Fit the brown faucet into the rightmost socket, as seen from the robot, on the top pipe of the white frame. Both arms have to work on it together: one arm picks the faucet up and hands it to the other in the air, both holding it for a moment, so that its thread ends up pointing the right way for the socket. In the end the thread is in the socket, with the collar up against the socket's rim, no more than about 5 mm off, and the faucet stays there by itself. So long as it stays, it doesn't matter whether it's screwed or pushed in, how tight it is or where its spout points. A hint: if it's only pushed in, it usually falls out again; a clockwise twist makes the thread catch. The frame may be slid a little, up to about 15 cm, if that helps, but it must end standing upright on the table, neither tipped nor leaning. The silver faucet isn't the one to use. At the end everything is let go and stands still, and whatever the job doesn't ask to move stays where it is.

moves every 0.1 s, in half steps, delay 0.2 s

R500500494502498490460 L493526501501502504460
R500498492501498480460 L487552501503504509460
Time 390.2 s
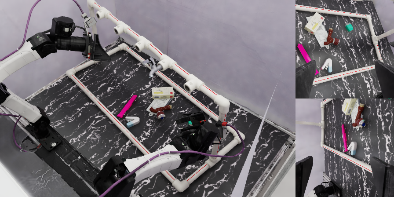C548 R531734427507539592532587461092 L456698487593531521535451420092

R501498486503496470464 L484578501506506516460
R501490483504494461492 L486580499512510516479
R502484482507494455495 L487572501516512515483
R505484482507494452500 L496570501518514513493
R508484482508494449500 L504568502519514515500
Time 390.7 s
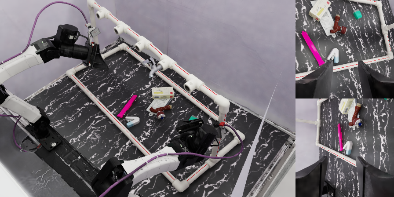C548 R531735425508539592540583462046 L454713486589542518539454420038

R509484483508494449500 L511566503521514513500
R509484483508494449500 L524568502519514515500
R508482485508494449500 L535574503518514516500
R508482485506492451500 L544578503519514518500
R508482485506492451500 L551574505519512518500
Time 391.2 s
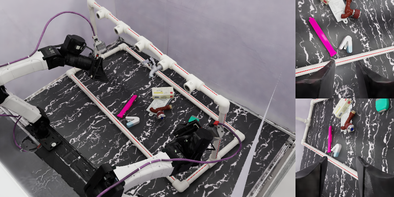C548 R531734422514534593559573465046 L454729486583554515539463415034

R506482483506492451500 L555568503519512515500
R503484483506490451500 L562562505519510515500
R499482484508490449500 L568558505519510515500
R501480486508490449500 L572556504518510516500
R501480486509490451500 L578546507519510515500
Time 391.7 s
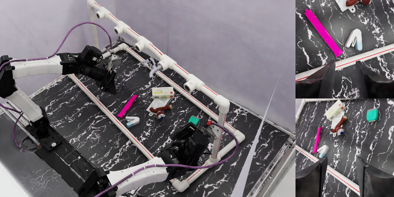C548 R532734419519529594574559467046 L461745484575565511537473411034

R501478486507490452500 L589528510521510511500
R502480485507490452500 L597514511521510508500
R501480486506488451500 L599512509518510508500
R499482484506488451500 L599514509518510511500
R498480486506488451500 L595518508516510515500
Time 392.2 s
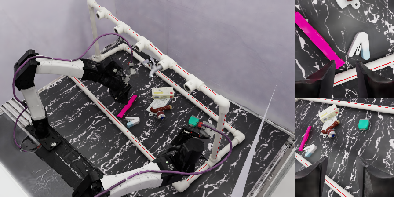C548 R533732415522521595588538471046 L475761482563577510533485407034

R498482486506488451500 L590522506516510518500
R496480487506488451500 L586522505513510520500
R498482486506490451500 L582524506513510523500
R498482486506490451500 L579522506513510526500
R497484491506492462500 L548512505511508520500
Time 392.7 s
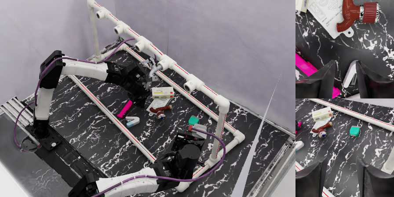C548 R533731412522514596595518476046 L492767482557581512528494404034

R497482491504490461500 L539510504506506516500
R496482490504490461500 L527506505505504512500
R498484486504492458500 L542498510505504506500
R496488490504494466500 L532500508504504504500
R495486488503492462500 L524502505503504506500
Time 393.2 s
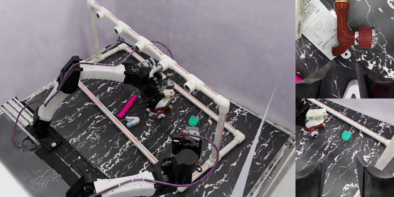C548 R534729410521507598598497479046 L507772483549586514525501403034

R496486487504492461500 L520498504501504504500
R498486486504492461500 L522492506
R496486484503492456500 L515492505
R495482486505490452500 L504494502
R495484486503490453500 L500494500
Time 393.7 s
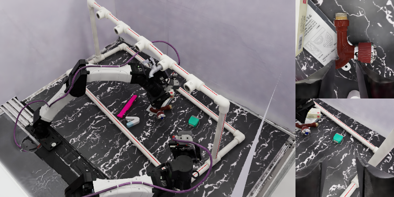C548 R534728407519501598596478482046 L512773485549586514524502403034

R495486486504490455500 L501492501
R493482487504490455500 L503492500
R495484488504492461500 L504492502
R495488491503494468500 L504492502
R495490494501496480500 L504492502
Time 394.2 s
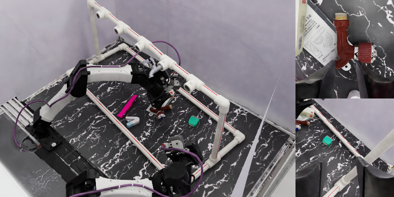C548 R533725404514494599588455485046 L512773485548587514524502403034

R494492497500498489500 L504492502
R497498497 L504492502
L504492502
L504492502
R501504499 L504492502
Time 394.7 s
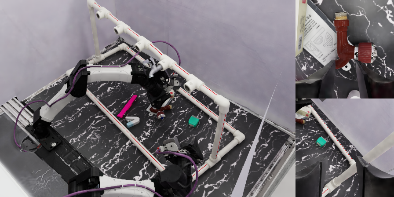C548 R533724403511492599582445486046 L512773485548587514524502403034

R501504499 L504492502
R501504499 L504494502
R501504499 L504494502
R501504499 L504496502
R501504499 L503496500
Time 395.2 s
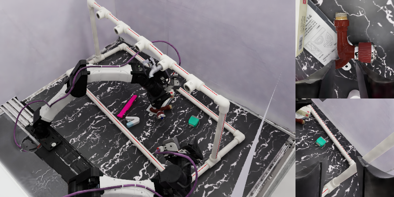C548 R533723403511492599582444486046 L512773485548587514524502403034

R501504499 L503496500
R503506500 L503496500
R503506500 L503496500
R501506499 L503496500
R501504499 L503496500
R501504499 L503496500
R501504499 L503498500
R501504499
hold
R503504500
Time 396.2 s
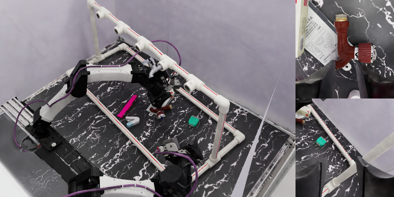C548 R533724403511492599582444486046 L513772485548586514523503403034

R501504499
hold
hold
L512510508499498499500
L524522514497498497500
L532536520496496496500
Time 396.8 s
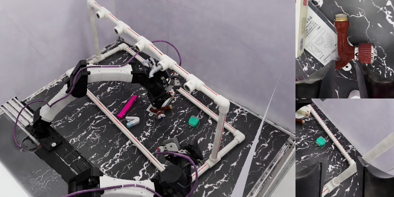C548 R533724403511492599582444486046 L513773485548587514523503403034

L528546518494496497500
L525542518494496497500
L523522516496496493500
L516522515496496496500
L512520513496496496500
